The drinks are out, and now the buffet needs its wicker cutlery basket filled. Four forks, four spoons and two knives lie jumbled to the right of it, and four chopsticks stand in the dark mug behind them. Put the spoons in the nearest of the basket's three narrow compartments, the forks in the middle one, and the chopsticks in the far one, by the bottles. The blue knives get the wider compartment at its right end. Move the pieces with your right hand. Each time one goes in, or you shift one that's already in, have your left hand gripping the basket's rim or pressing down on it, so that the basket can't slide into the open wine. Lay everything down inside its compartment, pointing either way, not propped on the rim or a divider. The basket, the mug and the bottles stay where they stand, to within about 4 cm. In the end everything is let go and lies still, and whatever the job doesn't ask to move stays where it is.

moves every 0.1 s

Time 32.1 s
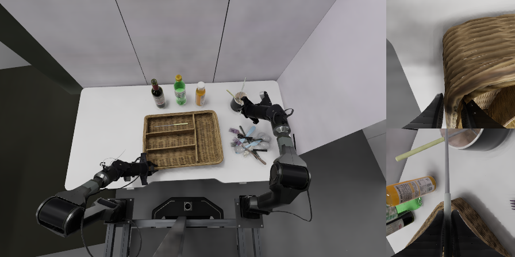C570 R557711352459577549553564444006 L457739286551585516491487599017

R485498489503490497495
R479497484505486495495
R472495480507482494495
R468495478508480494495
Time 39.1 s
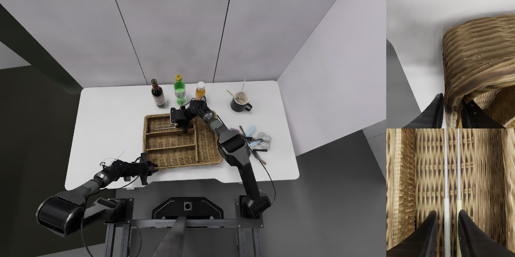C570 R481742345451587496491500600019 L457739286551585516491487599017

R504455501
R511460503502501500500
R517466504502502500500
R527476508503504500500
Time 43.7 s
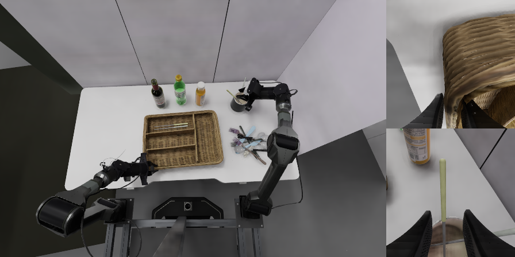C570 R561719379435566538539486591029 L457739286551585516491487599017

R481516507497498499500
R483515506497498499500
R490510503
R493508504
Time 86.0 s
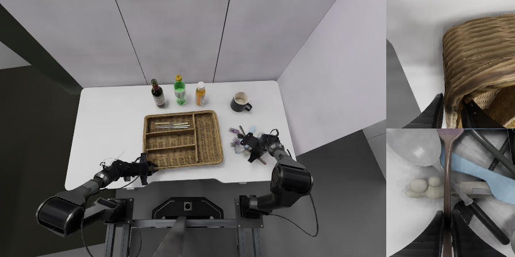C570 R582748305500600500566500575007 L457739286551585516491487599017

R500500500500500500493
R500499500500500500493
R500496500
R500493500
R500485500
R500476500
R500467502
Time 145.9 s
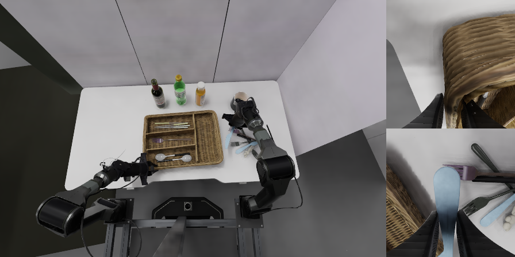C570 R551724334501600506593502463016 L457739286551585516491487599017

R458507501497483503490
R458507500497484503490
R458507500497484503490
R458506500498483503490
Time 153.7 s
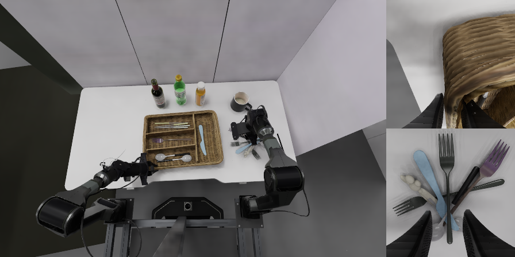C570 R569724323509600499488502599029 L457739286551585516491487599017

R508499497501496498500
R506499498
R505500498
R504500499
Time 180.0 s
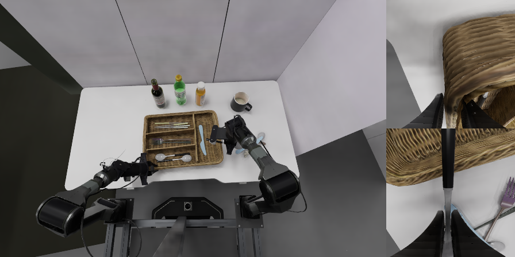C570 R544723312506600499521499598006 L457739286551585516491487599017

R457504492500496502494
R456505493500496502494
R456505494500496502494
R456505493500496502494
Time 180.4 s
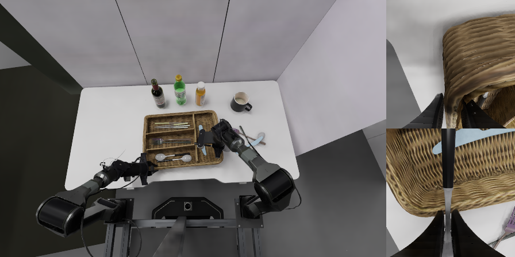C570 R532723309505600500515499599006 L457739286551585516491487599017

R456505493501496502494
R456505494501496502494
R456505494501496502494
R456505494501496502494
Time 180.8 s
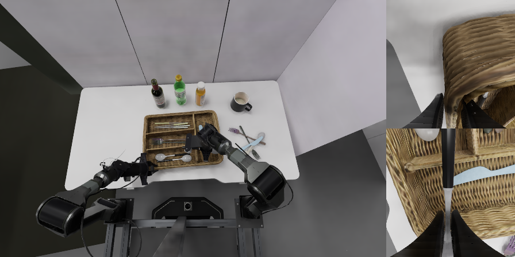C570 R516724306502600501508499600006 L457739286551585516491487599017

R456505493500496502494
R456504493500495502494
R456505493500495502494
R456505492500496501494
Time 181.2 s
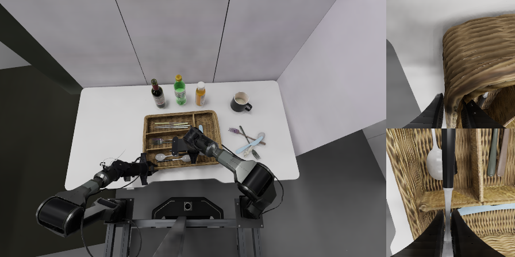C570 R503724304499600503502497600006 L457739286551585516491487599017

R458507491500496501494
R460508491500496500494
R468515493499497499494
R476523495498498498494
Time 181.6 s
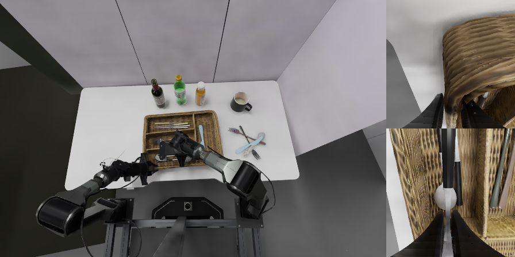C570 R488727301498600503496497600006 L457739286551585516491487599017

R487531497498500497494
R493534499498500497494
R495531501
R497522501
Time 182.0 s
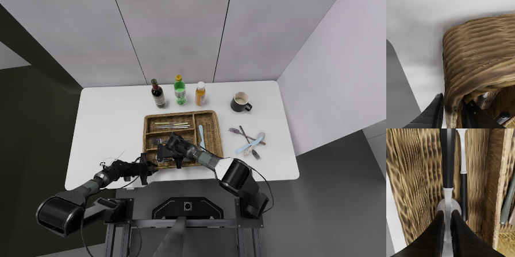C570 R486734300501600501495499600006 L457739286551585516491487599017

R499521500
R500521499
R500521499499501499494
R501520499
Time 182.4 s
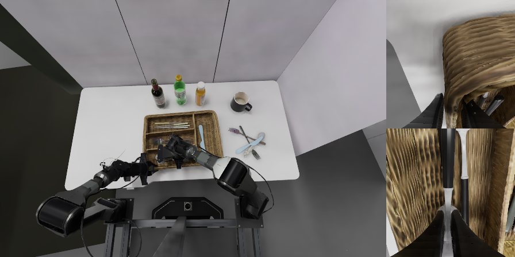C570 R486739300501600500495500600006 L457739286551585516491487599017

R501518499
R501517499
R501517499
R501517499
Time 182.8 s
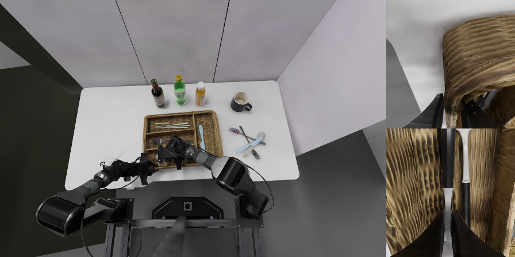C570 R486741300501600500495500600006 L457739286551585516491487599017

R501515499
R501512499
R502509499
R502508499
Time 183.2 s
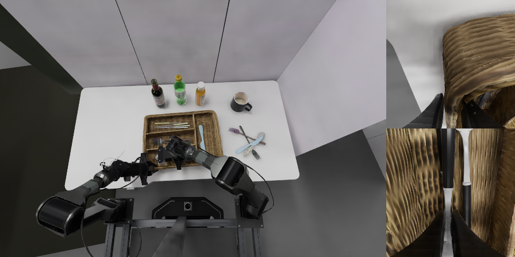C570 R486743300501600500495500600006 L457739286551585516491487599017

R502508499
R501507499
R501505500
R500502500
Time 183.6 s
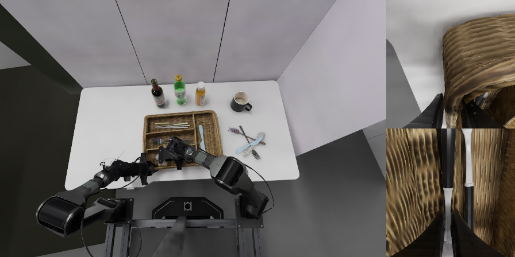C570 R486745300502600500496500600006 L457739286551585516491487599017

hold
hold
hold
R500500500500500499514
R500500500500500499514
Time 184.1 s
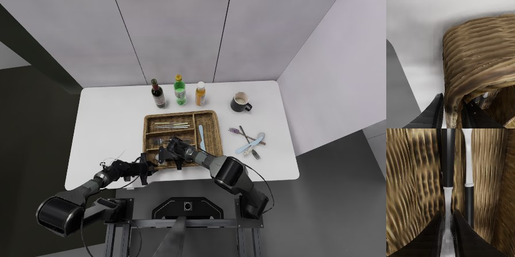C570 R486745300502600500496500600014 L457739286551585516491487599017

R500499500500500500510
hold
hold
hold
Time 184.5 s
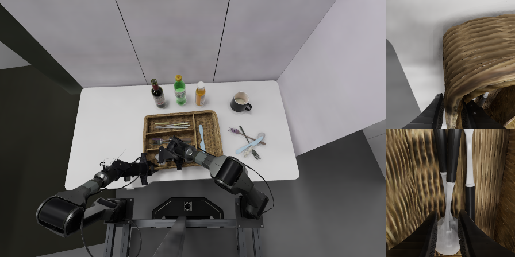C570 R486745300502600500496500600019 L457739286551585516491487599017

R500494500
R500490500
R499479501
R499467501
R501459501502499502500
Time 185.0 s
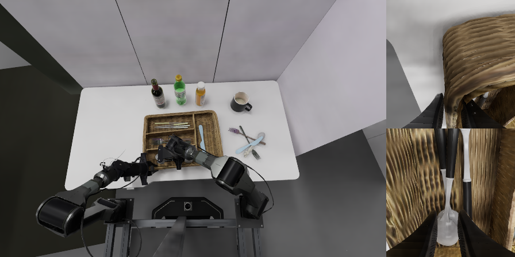C570 R486740300502600500497500600019 L457739286551585516491487599017

R503456500502499502500
R511462501502498502500
R519469502501496502500
R530480503501494501500
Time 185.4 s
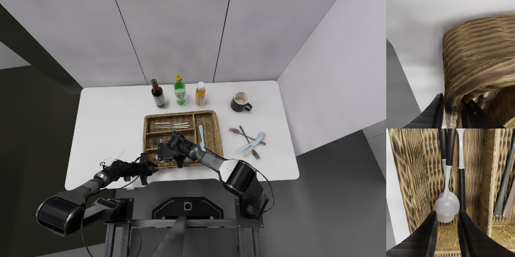C570 R488728300499600502493498600019 L457739286551585516491487599017

R541490504500493499500
R546497504499493498500
R547498505500492499500
R545498507500492500500
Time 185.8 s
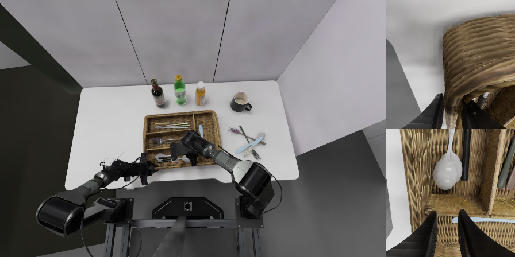C570 R503726302501600500486500599019 L457739286551585516491487599017

R544497507501492501500
R544497507501492500500
R544498506501491500500
R545498506501491500500
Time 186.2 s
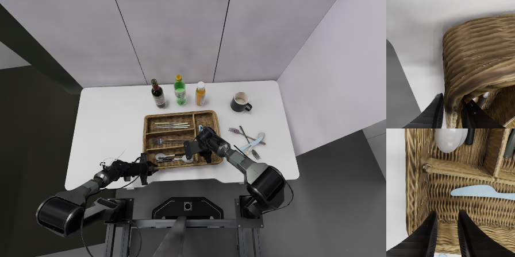C570 R517725304500600500478500597019 L457739286551585516491487599017

R545498506500491500500
R545498506500491500500
R545499506500491500500
R545499505501491500500
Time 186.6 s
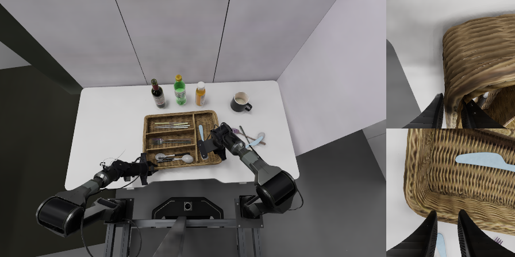C570 R532725306500600499469501595019 L457739286551585516491487599017

R545499505501491500500
R545499504501491500500
R545499504500491499500
R530499502500494499500
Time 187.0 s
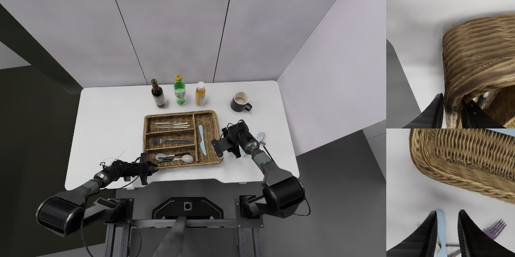C570 R545724309499600499461501592019 L457739286551585516491487599017

R527499502500494500500
R528500502500495500500
R529500501500494499500
R520500500500496499500
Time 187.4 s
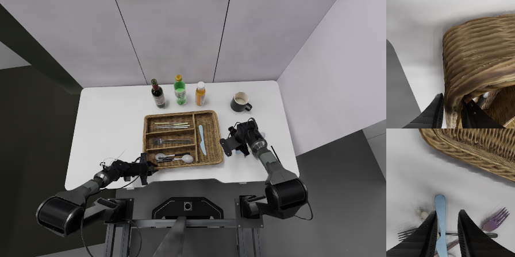C570 R553724310499600499456500590019 L457739286551585516491487599017

R517500499500497500500
R516500499500497499500
R516500499500497499500
R514500499
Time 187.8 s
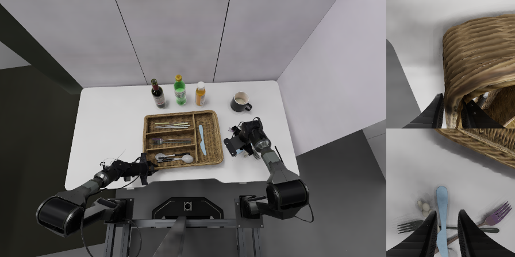C570 R556724311498600499454500589019 L457739286551585516491487599017

R514500498500497499500
R513500498
R513500498
R513500498499498499500
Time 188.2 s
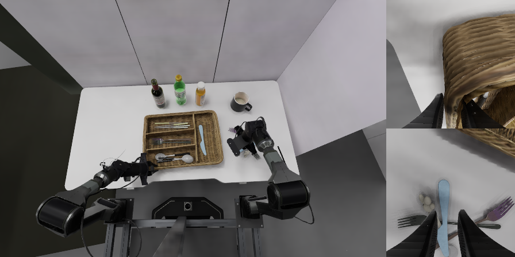C570 R560724311498600499452500588019 L457739286551585516491487599017

R510500498
R507500498
R505500498
R504500498
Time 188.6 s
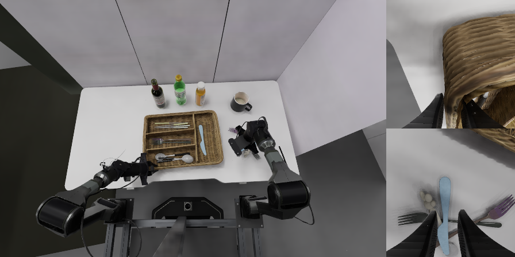C570 R561724311498600499451500587019 L457739286551585516491487599017

R504500498
R503500498
R502500498
R501500498
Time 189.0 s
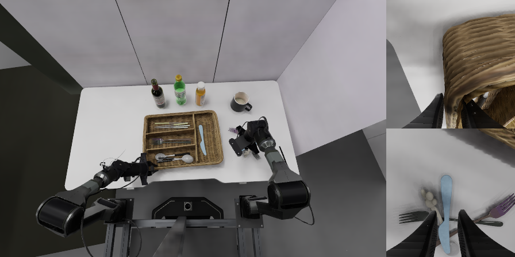C570 R562724311499600499451501587019 L457739286551585516491487599017

hold
hold
hold
R500505499500500500519
R500509499501500500519
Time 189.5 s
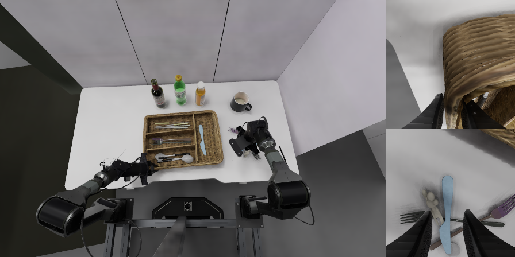C570 R562724310499600498451502587033 L457739286551585516491487599017

R501519499501500500509
R501527501
R500535503
R500542503
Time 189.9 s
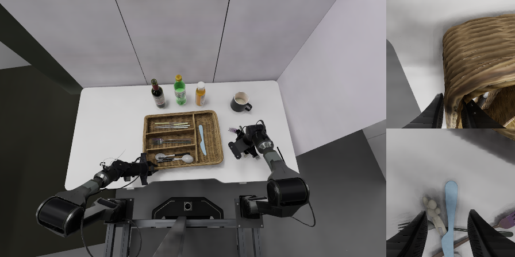C570 R562732309499600498451501587038 L457739286551585516491487599017

R500530503
R500528503
R500527502
R500529501
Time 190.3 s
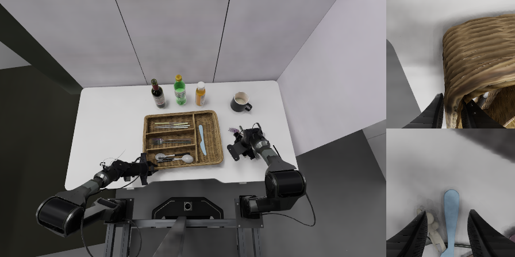C570 R563741309499600498451501587038 L457739286551585516491487599017

R499521502
R499517503
R500516502
R500516501
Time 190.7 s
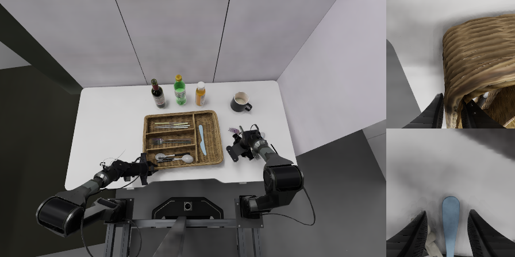C570 R563746309499600499450501587038 L457739286551585516491487599017

R500515501
R499514501
R499513501
R500513501
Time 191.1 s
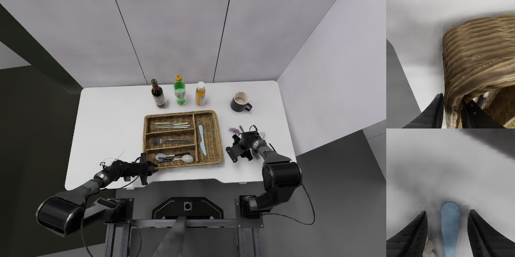C570 R563750310499600499450501587038 L457739286551585516491487599017

R500513501
R500510501
R499507501
R499505501
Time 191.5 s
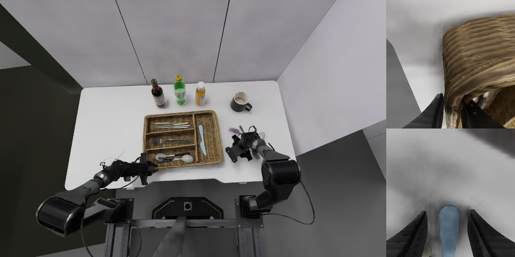C570 R563751310499600499450500587038 L457739286551585516491487599017

R499504500
R500504500
R499504500
R499503500
R500502500
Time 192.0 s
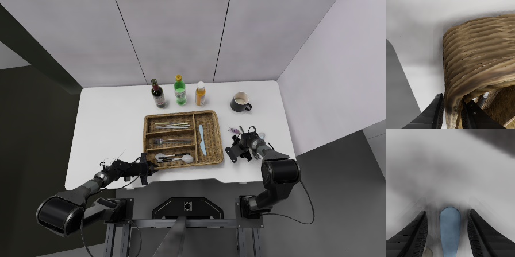C570 R563752310499600499451501587038 L457739286551585516491487599017

hold
hold
hold
hold
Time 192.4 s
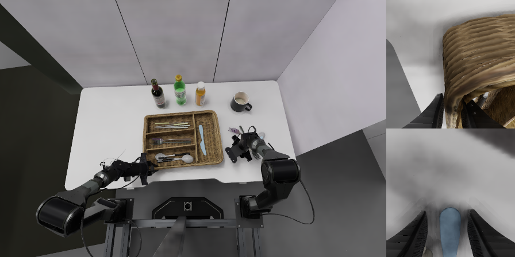C570 R563752310499600499451501587038 L457739286551585516491487599017

R500500500501500500461
R500500500501500500461
R500500500500500500477
R500500500500500500481
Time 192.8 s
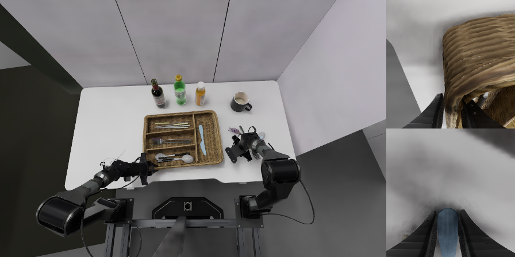C570 R563753310499600499451500587019 L457739286551585516491487599017

R500499500500500500481
R500500500500500500481
R500495500
R500491500
R500481501
R500471501
R499461501
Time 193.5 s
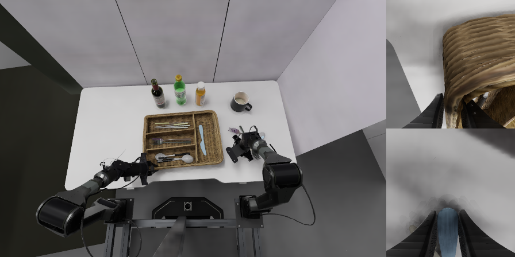C570 R563749309500600499451501587019 L457739286551585516491487599017

R499456503
R499453502
R499453501
R498453501
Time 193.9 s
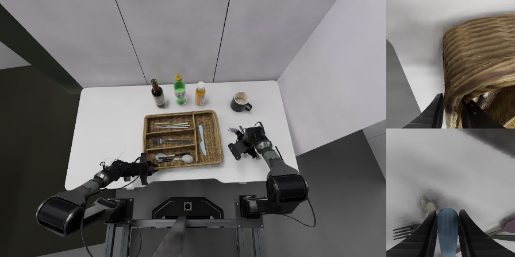C570 R564734310501600499452501587019 L457739286551585516491487599017

R497453500
R497466500
R496480500
R496490500
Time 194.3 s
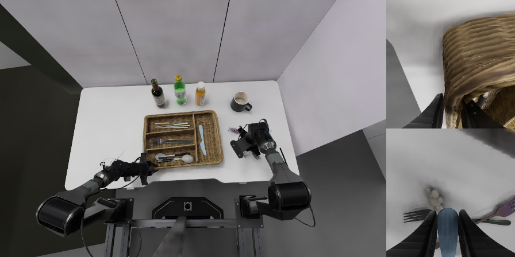C570 R564726310501600499452502588019 L457739286551585516491487599017

R495493501
R495493501
R496493502
R497494502
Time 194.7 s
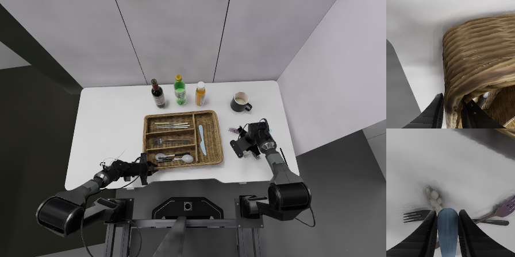C570 R563724310500600499452501587019 L457739286551585516491487599017

R498497501
hold
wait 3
R498500502501502500490
R496500503501505500490
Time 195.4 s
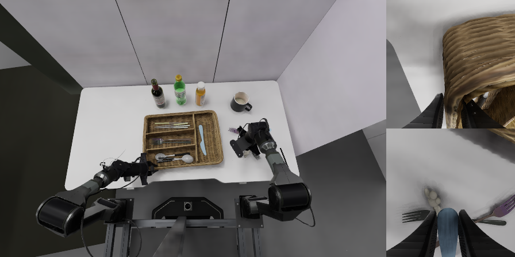C570 R563724310500600499451500587019 L457739286551585516491487599017

R492500508502512499490
R488500512503517499490
R486502516503522498490
R485504518503525498490
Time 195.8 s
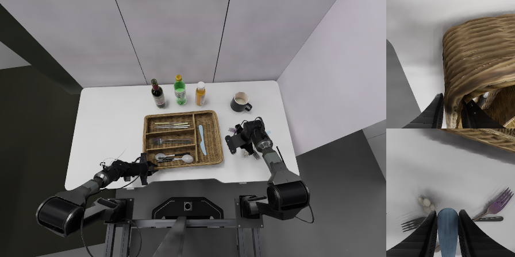C570 R558723313500600502468498595019 L457739286551585516491487599017

R485505519503526498490
R485505520504526498490
R485505520504526498490
R485504521505526498490
